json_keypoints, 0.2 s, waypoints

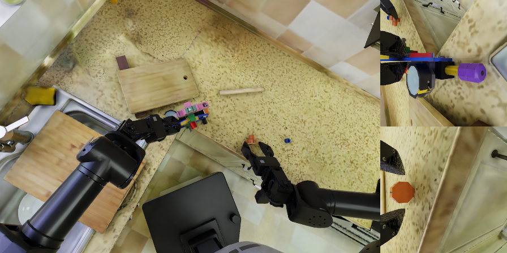R 311 -308 23, 65 -26 -71, 37 93 0, 60. L 483 -29 83, 3 -70 -71, 100 3 1, 6. Camera 363 79 799, 13 -20 -97, -36 -92 14
{"right": {"points": [232.8, -276.6, 107.5, 296.5, -345.7, 22.8, 326.2, -271.1, 22.4]}, "left": {"points": [479.9, 55.3, 168.7, 495.9, -28.6, 83.4, 469.9, -29.3, 83.2]}}

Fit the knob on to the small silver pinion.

{"right": {"points": [236.0, -278.0, 105.7, 300.4, -344.7, 20.6, 328.8, -274.0, 20.8]}, "left": {"points": [480.6, 55.0, 169.1, 493.0, -28.6, 83.3, 473.0, -29.2, 83.3]}}
